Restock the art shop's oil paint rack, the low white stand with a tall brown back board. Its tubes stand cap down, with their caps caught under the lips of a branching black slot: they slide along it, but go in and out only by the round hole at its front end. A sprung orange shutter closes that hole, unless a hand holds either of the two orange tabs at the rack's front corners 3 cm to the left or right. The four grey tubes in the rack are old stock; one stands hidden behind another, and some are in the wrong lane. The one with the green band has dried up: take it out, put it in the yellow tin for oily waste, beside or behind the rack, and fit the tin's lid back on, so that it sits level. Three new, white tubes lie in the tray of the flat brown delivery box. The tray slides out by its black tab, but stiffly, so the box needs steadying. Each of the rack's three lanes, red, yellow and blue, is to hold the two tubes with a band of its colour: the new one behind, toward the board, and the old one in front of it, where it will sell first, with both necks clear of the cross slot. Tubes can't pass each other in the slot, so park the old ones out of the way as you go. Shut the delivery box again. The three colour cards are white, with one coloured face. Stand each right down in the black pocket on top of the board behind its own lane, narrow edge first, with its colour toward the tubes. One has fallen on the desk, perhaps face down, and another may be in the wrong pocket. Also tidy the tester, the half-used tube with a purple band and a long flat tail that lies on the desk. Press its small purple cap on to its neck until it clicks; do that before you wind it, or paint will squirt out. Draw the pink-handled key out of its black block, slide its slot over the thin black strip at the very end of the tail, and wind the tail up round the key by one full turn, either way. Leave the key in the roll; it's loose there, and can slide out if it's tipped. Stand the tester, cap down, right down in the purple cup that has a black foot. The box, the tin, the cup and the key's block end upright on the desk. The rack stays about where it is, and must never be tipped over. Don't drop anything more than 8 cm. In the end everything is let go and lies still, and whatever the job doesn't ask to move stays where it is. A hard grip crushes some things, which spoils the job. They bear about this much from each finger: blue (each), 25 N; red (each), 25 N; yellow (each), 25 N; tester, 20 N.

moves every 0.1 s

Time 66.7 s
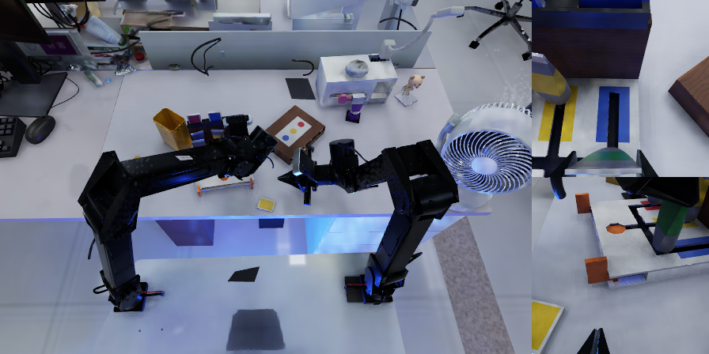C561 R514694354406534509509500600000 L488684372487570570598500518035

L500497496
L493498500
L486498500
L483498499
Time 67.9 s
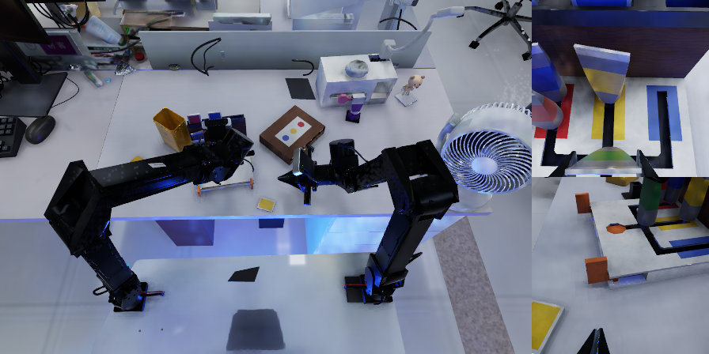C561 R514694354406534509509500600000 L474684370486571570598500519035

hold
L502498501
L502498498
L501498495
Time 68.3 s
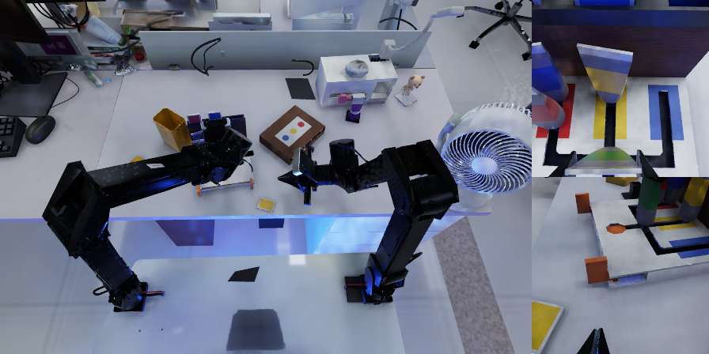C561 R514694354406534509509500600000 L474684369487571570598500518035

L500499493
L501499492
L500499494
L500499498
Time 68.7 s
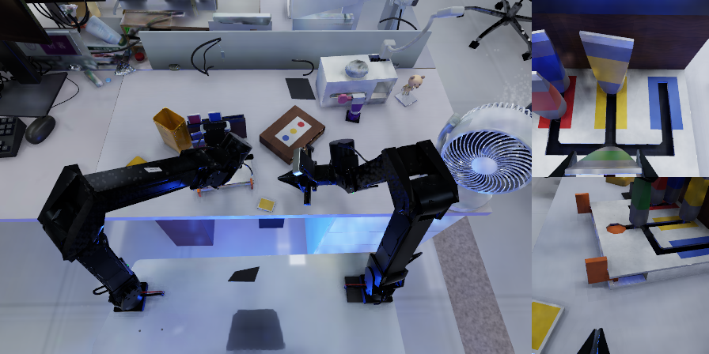C561 R514694354406534509509500600000 L474684367488571570598499518035

hold
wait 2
L500499500501507501490
L500499500501514501490
L503499500500519500490
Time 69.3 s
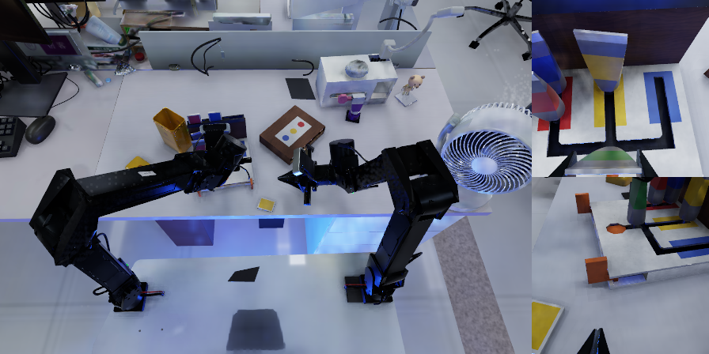C561 R514694354406534509509500600000 L474684366495570571600500508035

L503499501500520500490
R485503501 L504499501501518501490
R470505502 L504499501501516501490
R462506505 L504499501501515500490
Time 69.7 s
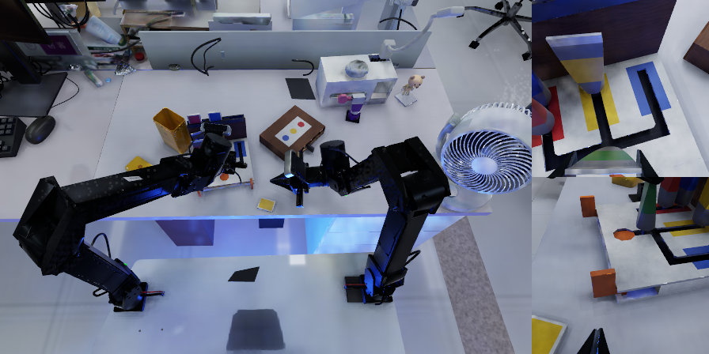C561 R507696353406534506507501600000 L474684366509570570599500487035

R476503508 L503500501500511499490
R480505506501503500500 L504500501500513500490
R478507503 L504500500500517500490
R475505501 L504500500500520500490
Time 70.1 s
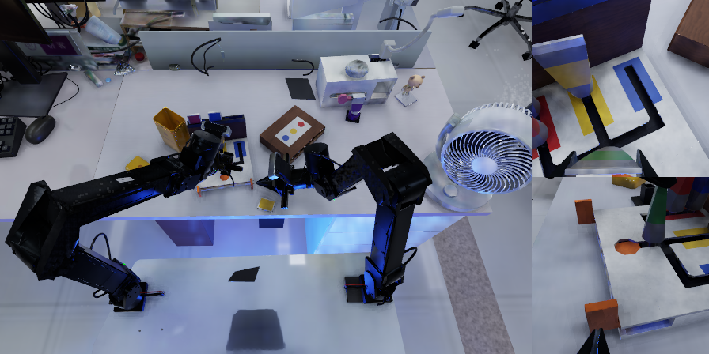C561 R498699352406534506507501600000 L474684366520571568596500471035

R478500502 L504500499500521500490
R481498503502502500500 L505500495501515500490
R483498502 L505500491501508499490
R487498503 L504500492500503499490
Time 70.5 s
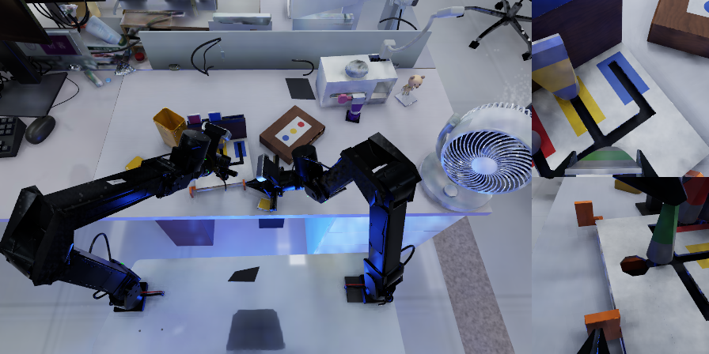C561 R491699351406534506507501600000 L475684364530571564591500458035

R493498504 L504499492
R497498504 L503500491
R498498503 L503500491
R498498503 L502500492
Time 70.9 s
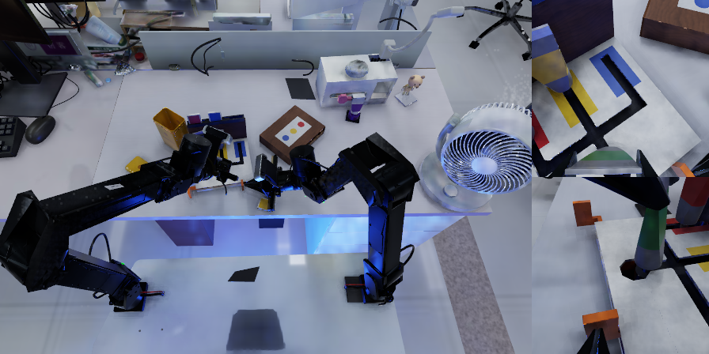C561 R490699351406535507508501600000 L475684361530571564590500457035

R498498503 L502500492
R498498503 L501500492
R499498502 L501501495
R499499502 L501501498
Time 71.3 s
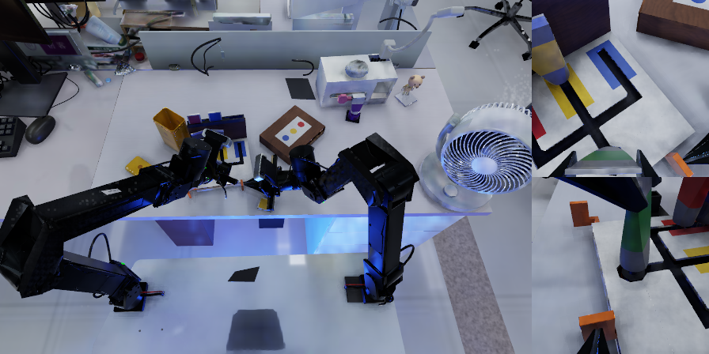C561 R490699352407535508509500600000 L475684359530571564590500457035

L502501499
L502500499
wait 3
L502500500
L501501501498500500490
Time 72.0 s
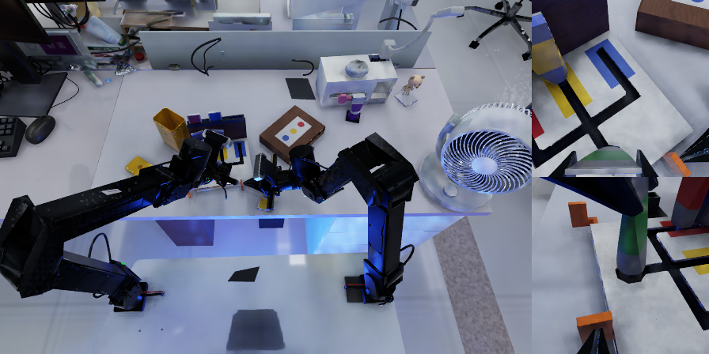C561 R490699352406534508509500600000 L476684359531571564590499457035

L503501505492500504490
L505501508487500507490
L501502504490500506490
L500502503490500505490
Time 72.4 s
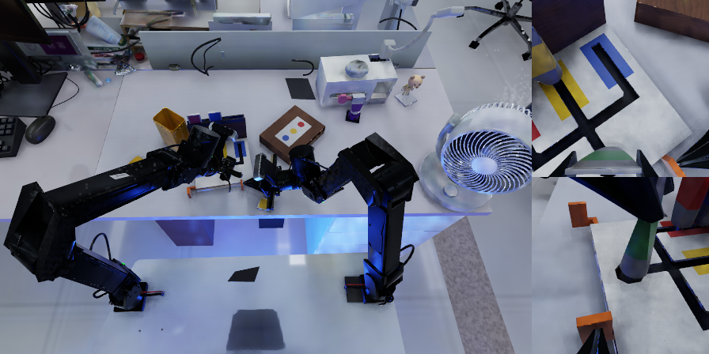C561 R490699352406534508509500600000 L477684361527579555590500457035

L501501504489500505490
L502502503490500505490
L500499500495500502490
L499497497
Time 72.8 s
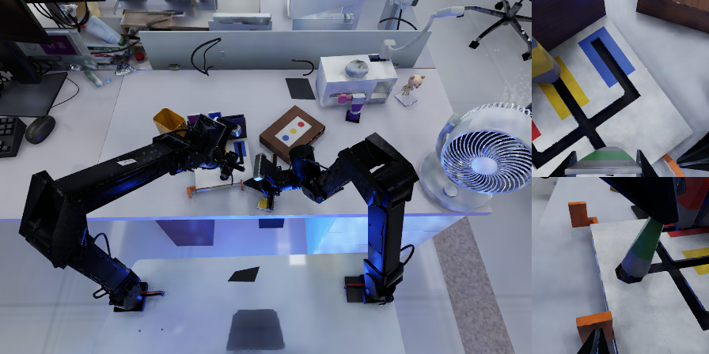C561 R490699352406534508509500600000 L478684363523585548590499457035

L499495497502500499490
L498493497504500498490
L498495499503500499490
L499498500
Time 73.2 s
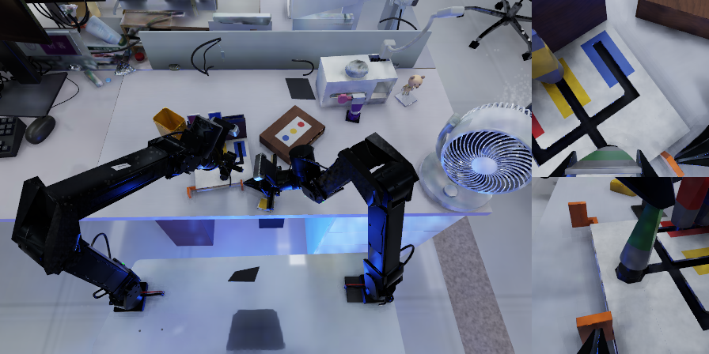C561 R490699352406534508509500600000 L477682362525583550590499457035

hold
hold
L499496499502500500490
L499491499503500499490
L499487500503500499490
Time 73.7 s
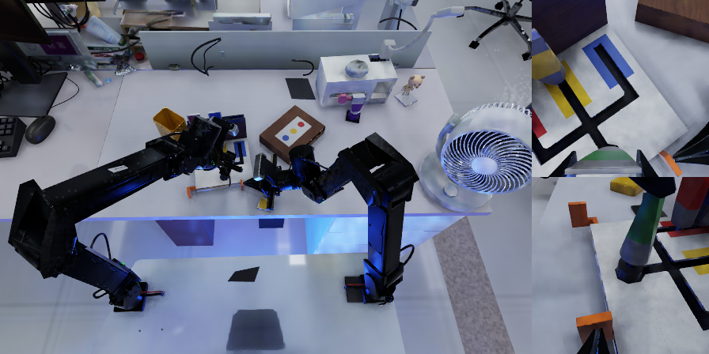C561 R490699352406534508509500600000 L477680362526582552590499457035

L499486500
L488481497502501500490
L477476494502502500490
L471474493502502500490
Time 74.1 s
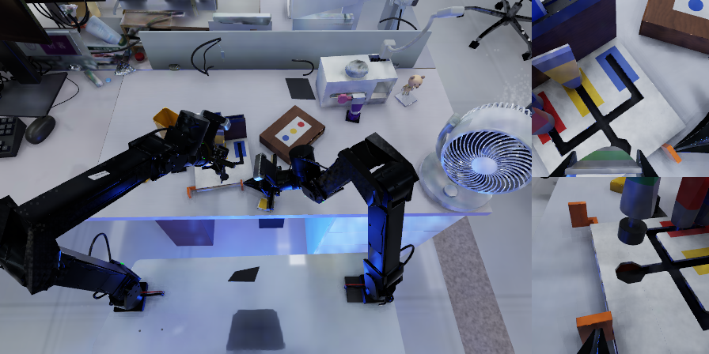C561 R490699352406534508509500600000 L472671361527579555590499457035

L470478495501503500490
L470480499500504500490
L470480502500504500490
L483486501500504500490
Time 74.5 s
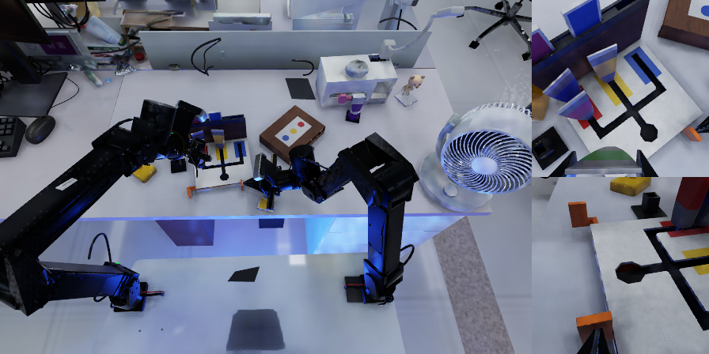C561 R490699352406534508509500600000 L461663361529578556589499455035

L484488505501504500490
L479486511501504500490
L472481516502503500490
L475483520501504500490
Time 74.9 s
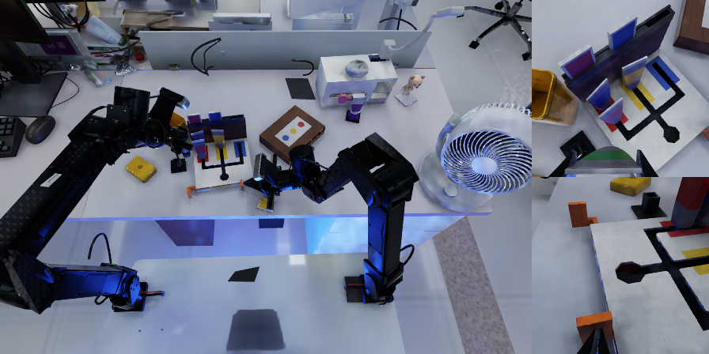C561 R490699352406534508509500600000 L453658365530576558589500454035

L478487522501505499490
L478489524501505499490
L488494513500504500490
R508500501 L491496516501504500490
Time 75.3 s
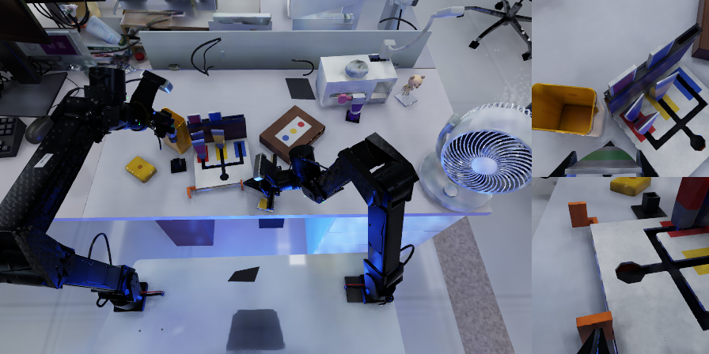C561 R490699352406534508509500600000 L444653374533575558587500451035

R515500502 L489496524501504499490
R519500501 L485495529501504498490
R513500500 L491496519501503499490
R512497499 L496498515500503499490
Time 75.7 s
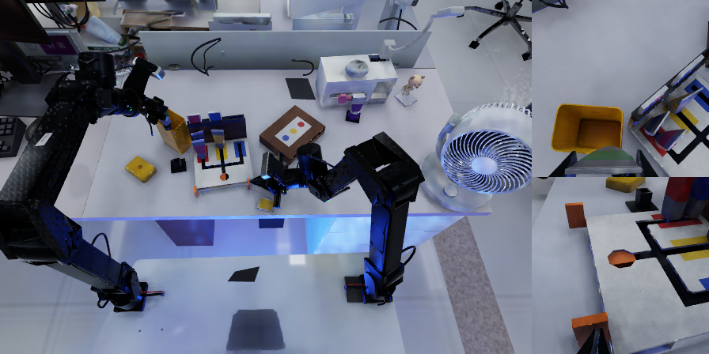C561 R495699354406534509509500600000 L439651383535573558586500449035

R514496499 L498499515500503499490
R515496499 L497501515500503499490
R513498499 L498501512
R510499499 L499500510501502499490
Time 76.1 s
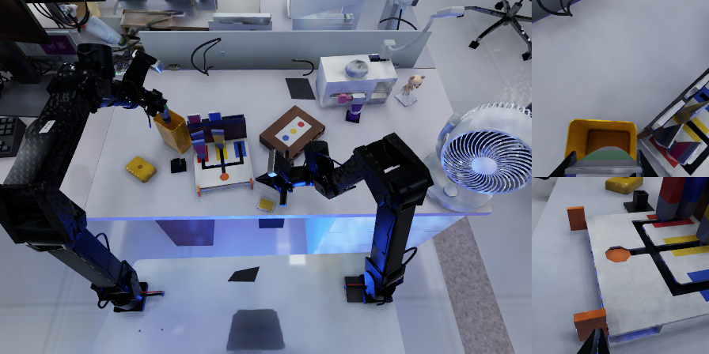C561 R499697355406534509509499600000 L437652389536573558585500447035

R509499499 L499500508
R508499499 L499499508
R508499499 L499499508
R508500498 L500499508501502498490
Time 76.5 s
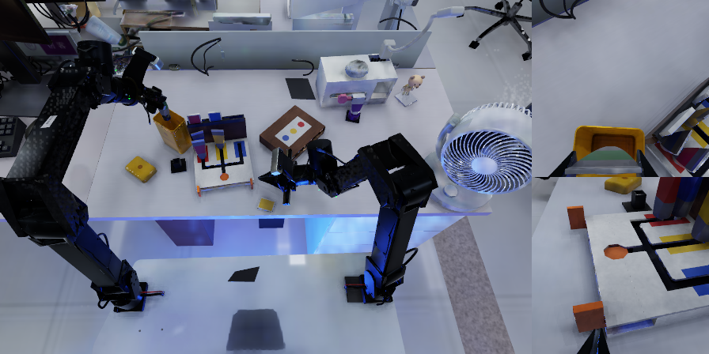C561 R501696355406534509509499600000 L436652391536573558585500447035

R508500498 L499499508
R506500498 L500499505
R504501498 L501498502
R503501498 L502498501
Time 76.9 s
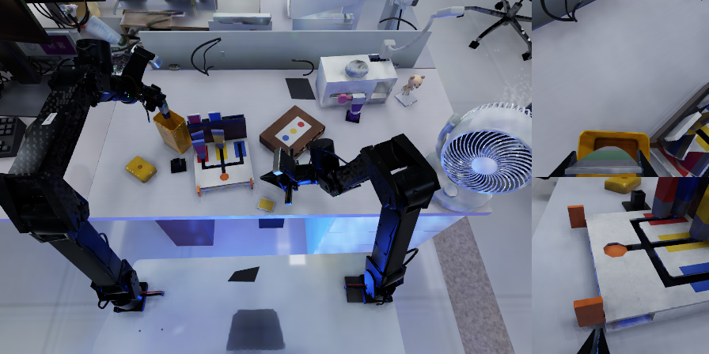C561 R502695355406534509509499600000 L435652393537572559585500447035

R503501498 L502499500
R503501498
R503501498
R502501499
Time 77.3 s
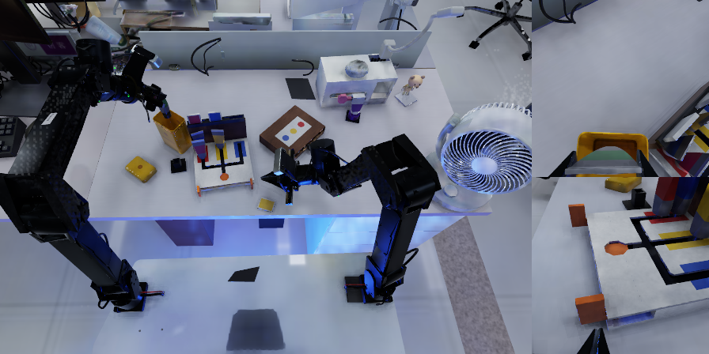C561 R502696355406534508509500600000 L436652393538572558584499446035

hold
hold
hold
L499511501
L499523500499500500490
